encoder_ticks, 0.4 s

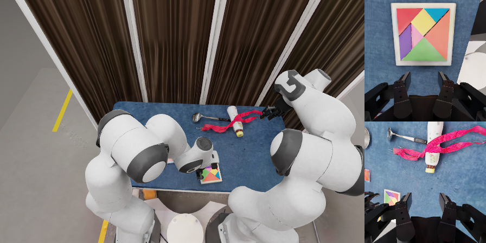R joints -43 3 20 -120 19 113 -93, 505 -385 269, 0 35 -94, 28 -90 -33, 50. L joints -21 9 -25 -156 13 164 -24, 265 -46 49, 0 0 -100, -98 -20 0, 50. Camera -127 35 1111, 56 2 -83, 7 -100 2
1560,2086,2277,686,2265,3337,994,50,1811,2151,1769,274,2193,3909,1780,50

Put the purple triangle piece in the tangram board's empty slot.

done
